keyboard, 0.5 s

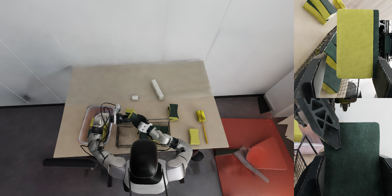R -89 918 389, -77 5 64, 55 -44 71, 50. L -115 924 388, 95 28 10, 28 -68 -68, 47. Camera 1110, -2 86 50, 100 2 0

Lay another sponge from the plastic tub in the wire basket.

R> d10 r2 s10 x14 L> a39 r10 s4 i3 q2 x1
